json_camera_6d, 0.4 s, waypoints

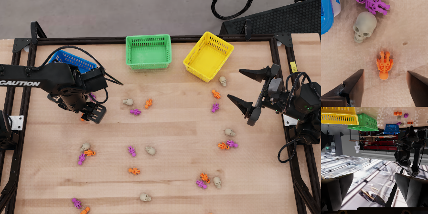R 215 -63 896, -89 -40 22, -45 84 -31, 80. L -252 18 1034, -1 37 93, 89 43 -16, 39. Camera 1006, -1 -36 -93
{"right": {"position": [0.215, -0.063, 0.896], "rotation": [0.060, 0.375, 0.925, -0.448, 0.838, -0.311], "gripper": 0.080}, "left": {"position": [-0.252, 0.018, 1.034], "rotation": [0.456, -0.827, 0.330, 0.890, 0.426, -0.162], "gripper": 0.039}}

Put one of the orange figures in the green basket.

{"right": {"position": [0.215, -0.063, 0.896], "rotation": [0.061, 0.376, 0.925, -0.448, 0.838, -0.311], "gripper": 0.080}, "left": {"position": [-0.251, 0.026, 1.059], "rotation": [0.457, -0.826, 0.330, 0.890, 0.427, -0.162], "gripper": 0.039}}
